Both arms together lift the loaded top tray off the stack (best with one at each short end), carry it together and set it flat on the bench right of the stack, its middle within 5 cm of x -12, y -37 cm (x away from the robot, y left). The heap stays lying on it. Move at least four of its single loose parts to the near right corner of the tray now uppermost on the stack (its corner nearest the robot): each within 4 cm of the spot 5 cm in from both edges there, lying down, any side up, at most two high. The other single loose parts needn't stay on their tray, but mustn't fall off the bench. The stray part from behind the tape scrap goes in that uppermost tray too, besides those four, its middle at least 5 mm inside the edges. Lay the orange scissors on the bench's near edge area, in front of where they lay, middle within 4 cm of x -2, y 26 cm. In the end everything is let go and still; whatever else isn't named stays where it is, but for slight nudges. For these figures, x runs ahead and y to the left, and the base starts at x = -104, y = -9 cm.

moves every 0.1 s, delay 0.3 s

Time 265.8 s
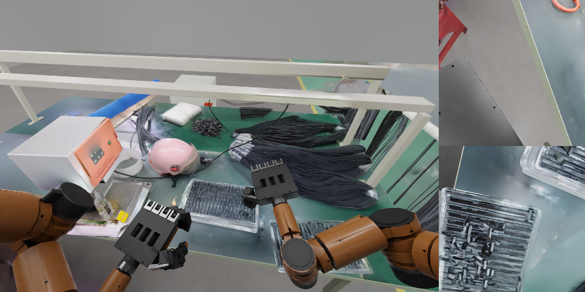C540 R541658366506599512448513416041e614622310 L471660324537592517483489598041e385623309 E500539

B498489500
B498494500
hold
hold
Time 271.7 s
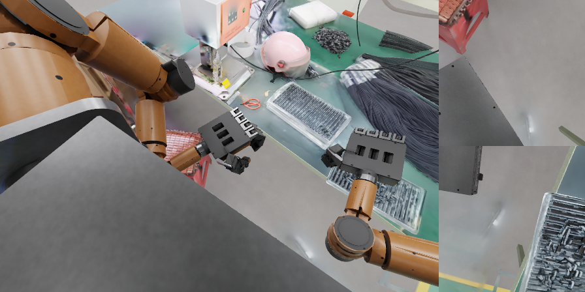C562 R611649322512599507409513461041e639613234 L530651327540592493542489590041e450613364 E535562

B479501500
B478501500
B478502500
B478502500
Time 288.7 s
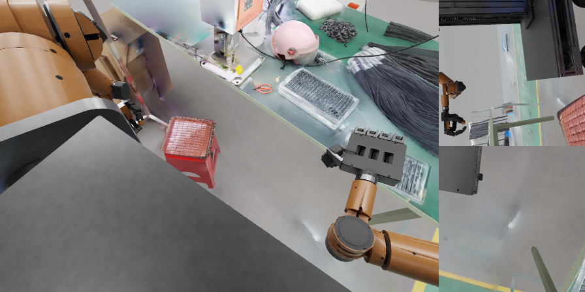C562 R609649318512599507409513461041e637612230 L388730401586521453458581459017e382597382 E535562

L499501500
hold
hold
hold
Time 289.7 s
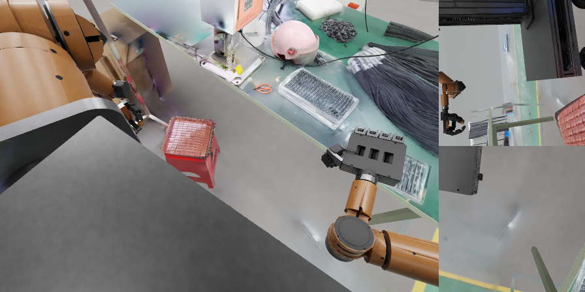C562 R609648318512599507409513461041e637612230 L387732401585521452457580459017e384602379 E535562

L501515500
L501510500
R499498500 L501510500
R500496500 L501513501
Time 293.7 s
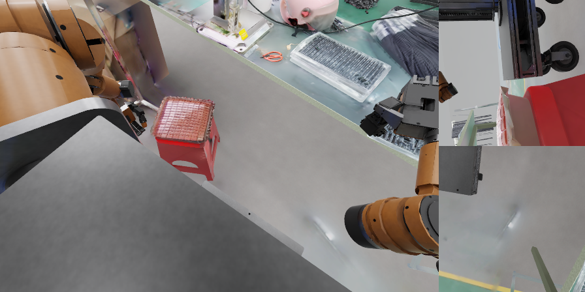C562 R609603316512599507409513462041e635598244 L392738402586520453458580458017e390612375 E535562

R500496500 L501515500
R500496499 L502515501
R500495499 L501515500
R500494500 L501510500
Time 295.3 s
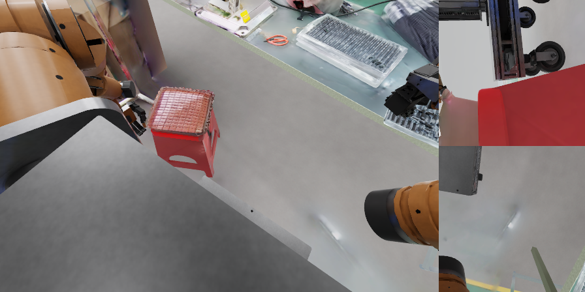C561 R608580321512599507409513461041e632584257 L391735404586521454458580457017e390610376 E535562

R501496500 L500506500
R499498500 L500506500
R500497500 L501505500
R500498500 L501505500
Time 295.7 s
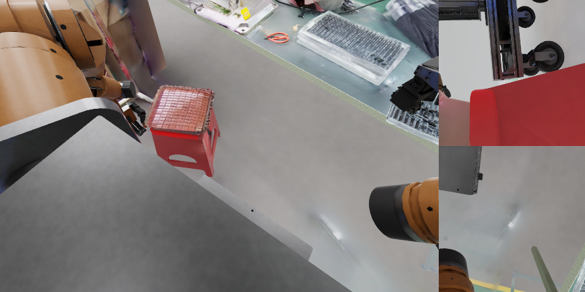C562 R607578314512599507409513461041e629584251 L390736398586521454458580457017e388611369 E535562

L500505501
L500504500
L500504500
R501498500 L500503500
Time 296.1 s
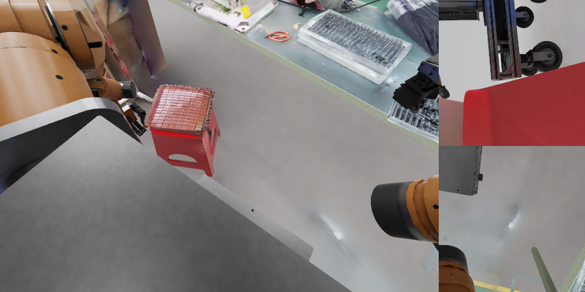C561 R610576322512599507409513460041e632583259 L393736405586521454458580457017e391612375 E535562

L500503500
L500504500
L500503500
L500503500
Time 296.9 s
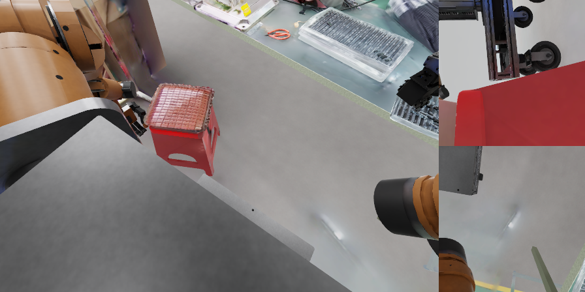C561 R610574322512599507409513460041e630583259 L393736405586521454458580457017e391613374 E535562

L500503500
L500502500
hold
hold
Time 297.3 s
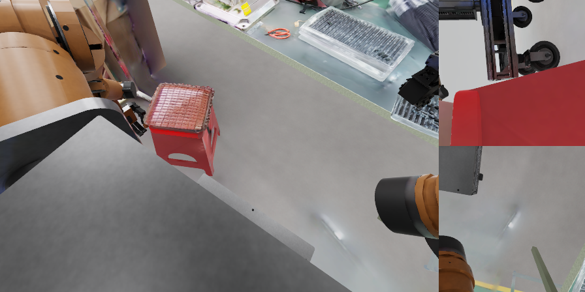C562 R608573317512599507409513462041e627583254 L393736403586521453458580458017e390613372 E535562

hold
hold
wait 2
L501501500
L502501499
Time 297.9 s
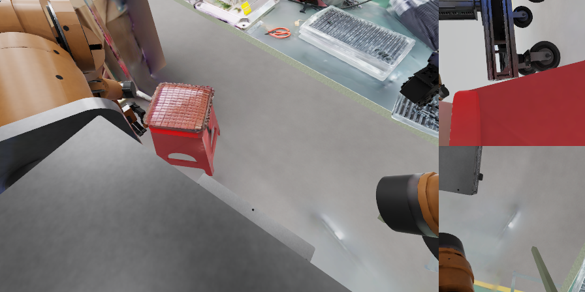C562 R608572317512599507409513462041e626583254 L393736403586520453458580458017e390613372 E535562

L502501499
L502501499
L502500499e513497509
L502500499e525498512
L506500501
L505501500
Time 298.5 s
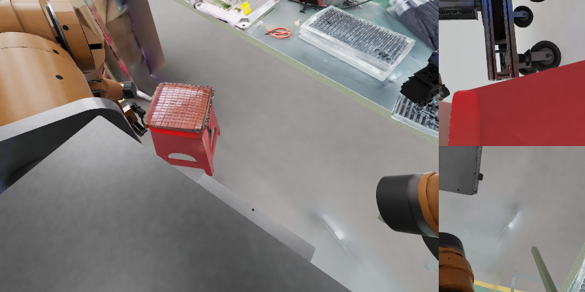C562 R608572317512599507409513462041e626583254 L393736403586520453458580457017e391613373 E535562

L503501500
L502501498
L503501499
L503501499
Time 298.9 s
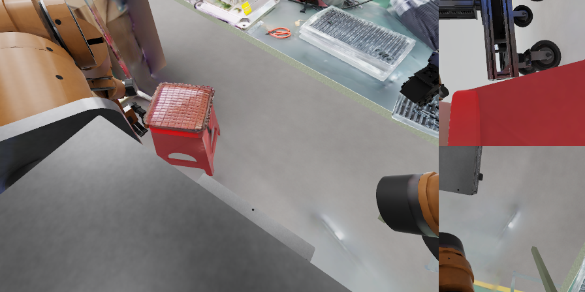C562 R608572317512599507409513462041e626583254 L395736403586520453458580458017e398613375 E535562

L502501498
L503501499
L503501499
L502500499
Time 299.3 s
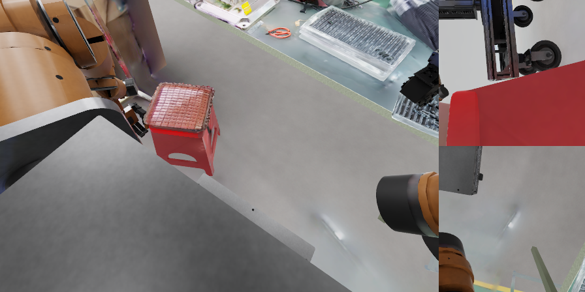C562 R608572317512599507409513462041e626583254 L395736402586520453458580458017e400613376 E535562

L502500499
L503501499
L503501499
L502501499
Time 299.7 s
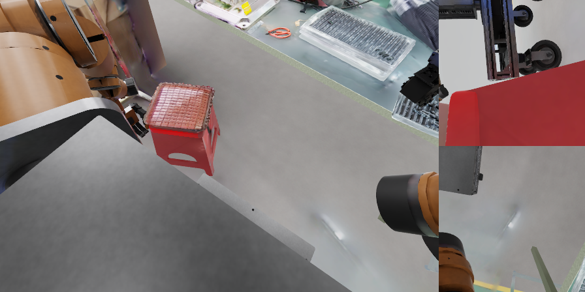C562 R608572317512599507409513462041e626583254 L396736402586521453458580458017e403613377 E535562

L502501499
L502501499
L503501499
L503501499
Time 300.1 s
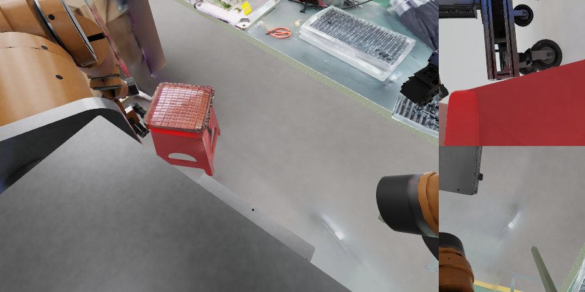C562 R608572317512599507409513462041e626583254 L397736401586520453458580458017e404613377 E535562

L503501499
L502500499
L502500499
L502501499
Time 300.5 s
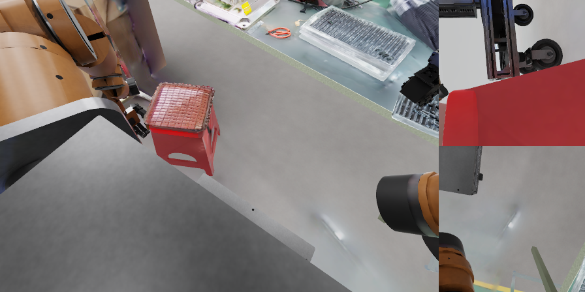C562 R608572317512599507409513462041e626583254 L398736401586520453458580458017e406613377 E535562

L503501499
L503501499
L503501499
L502501498
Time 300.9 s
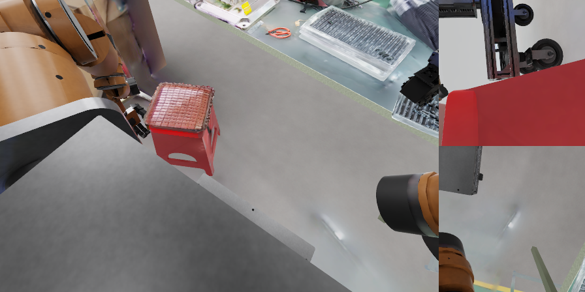C562 R608572317512599507409513462041e626583254 L399736400586520453458580458017e407613378 E535562

L502501499
L502501499
L502501499
L503500499
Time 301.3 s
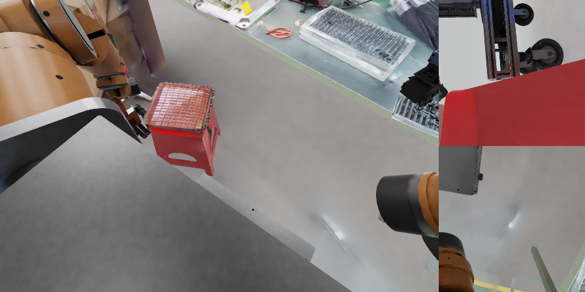C562 R608572317512599507409513462041e626583254 L400736400586520453458580458017e409613378 E535562

L503500499
L503501499
L502501499
L502501499
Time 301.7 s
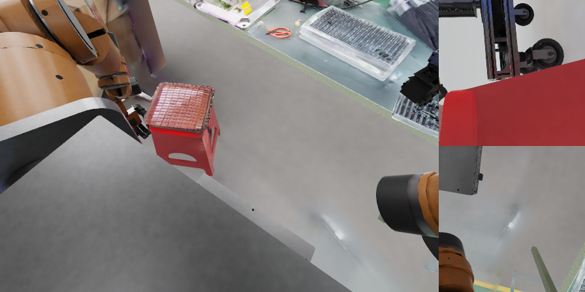C562 R608572317512599507409513462041e626583254 L401736399586520453458580458017e410613378 E535562

L502501499
L502501499
L503501498
L503501499
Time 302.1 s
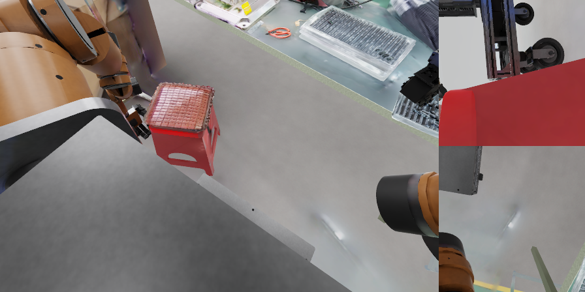C562 R608572317512599507409513462041e626583254 L401736399586520453458580458017e411613378 E535562

L502500499
L502500498
L503501499
L503501499
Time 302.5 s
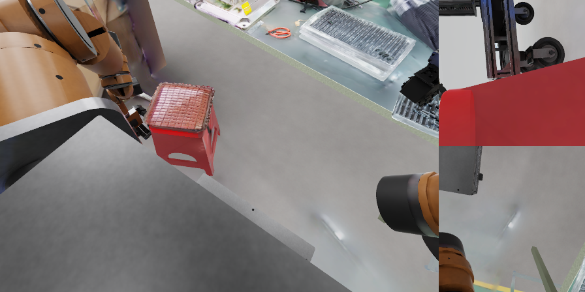C562 R608572317512599507409513462041e626583254 L402736398586520453458580458017e413613378 E535562

L502501499
L502501499
L502501499
L503501499
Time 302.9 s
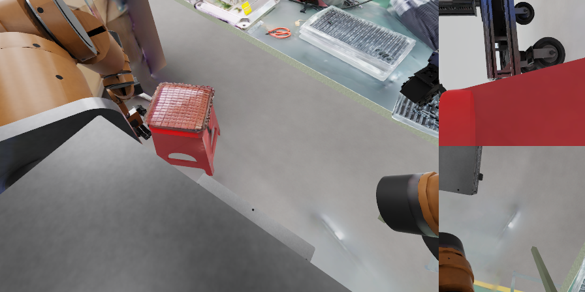C562 R608572317512599507409513462041e626583254 L403736398586520453458580458017e414613379 E535562

L503500499
L502500499
L502501499
L503501499
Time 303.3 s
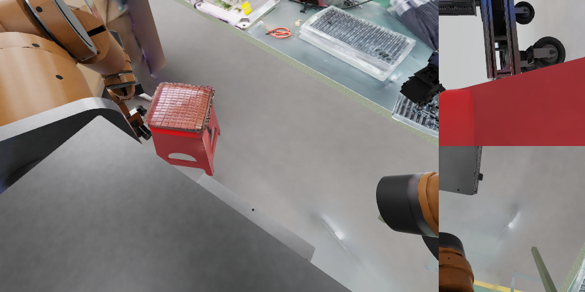C562 R608572317512599507409513462041e626583254 L404736397586520453458580458017e415613379 E535562

L503501499
L502501499
L502501498
L502501499
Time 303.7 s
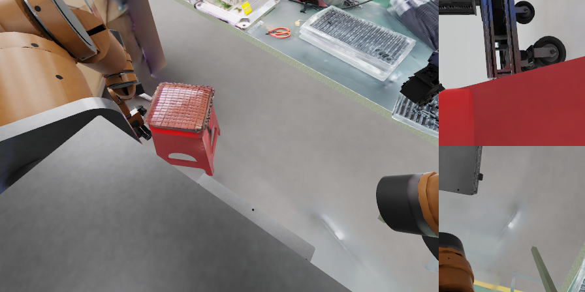C562 R608572317512599507409513462041e626583254 L405736397586520453458580458017e416613379 E535562

L503500499
L503500498
L503501499
L502501499
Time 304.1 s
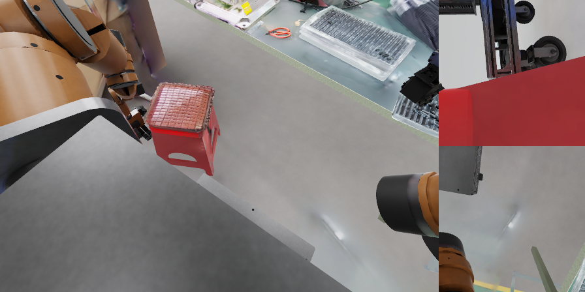C562 R608572317512599507409513462041e626583254 L406736396586520453458580458017e417612379 E535562

L502501499
L502501499
L502501499
L503501499
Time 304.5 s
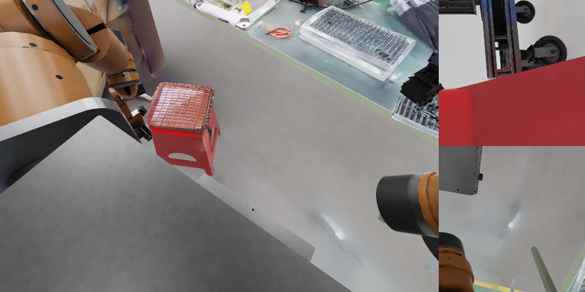C562 R608572317512599507409513462041e626583254 L407736396586520453458580458017e418612379 E535562

L503500499
L502500499
L502501499e505502496
L500500500
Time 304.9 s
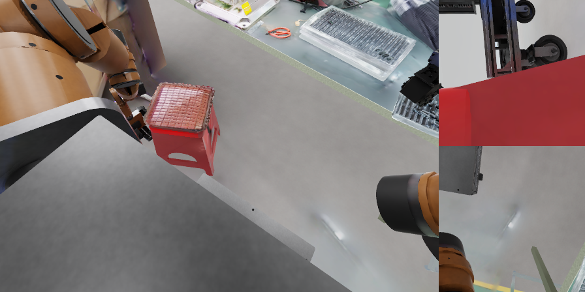C562 R608572317512599507409513462041e626583254 L408736395586520453458580458017e419612379 E535562

L500500500
hold
hold
hold
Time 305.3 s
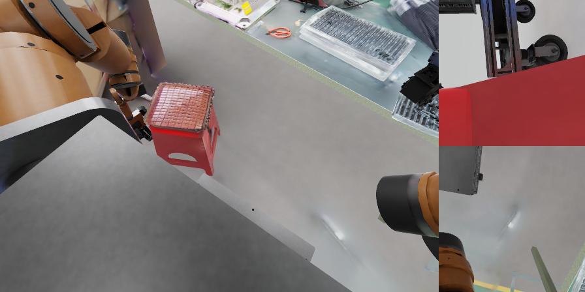C562 R608572317512599507409513462041e626583254 L408736395586520453458580458016e420612378 E535562

L503501499
L505501498
L505500497
L505500497
L504501499
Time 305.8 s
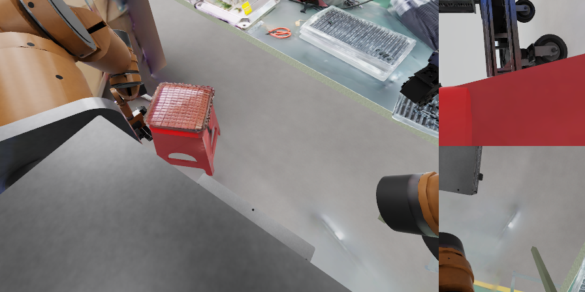C562 R608572317512599507409513462041e626583254 L409736395586521453458580458016e421612378 E535562

L504501499
L504501498
L504501498
L504501498
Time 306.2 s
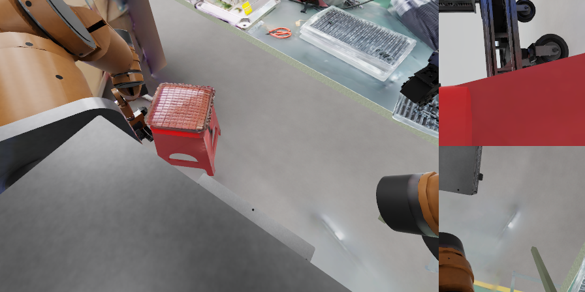C562 R608572317512599507409513462041e626583254 L410736394586521453457580458016e423612379 E535562

L504501498
L503500498
L503500499
L503501499
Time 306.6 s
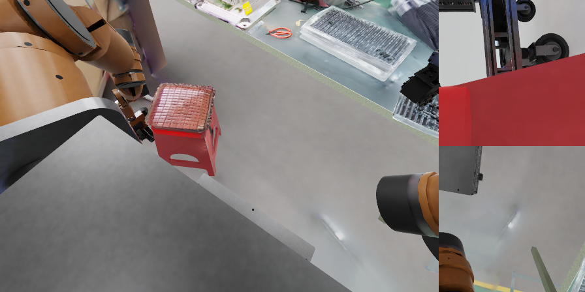C562 R608572317512599507409513462041e626583254 L411736393586521453457580458016e424612379 E535562

L503501499
L503501499
L503501499
L502500499
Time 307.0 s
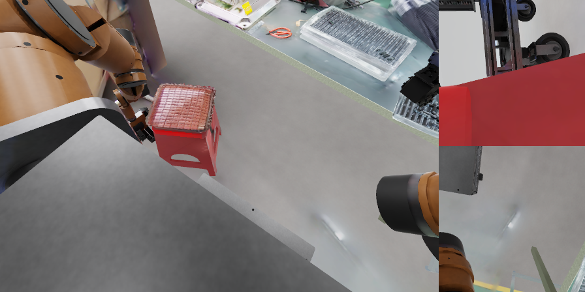C562 R608572317512599507409513462041e626583254 L412736393586521453457580458016e425612379 E535562

L502500499
L502501499
L502501499
L503501499
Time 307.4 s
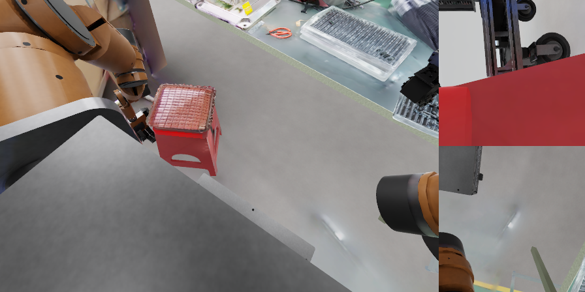C562 R608572317512599507409513462041e626583254 L413736392586521453457580458016e426611379 E535562

L503501498
L503501498
L502501499
hold
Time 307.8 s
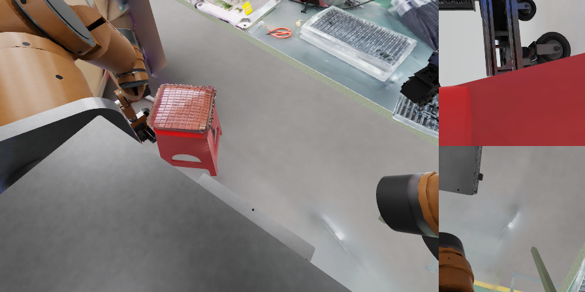C562 R608572317512599507409513462041e626583254 L414736392586521453457580458016e427611378 E535562

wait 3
L495499502
L489499505
L487499506
L487499504
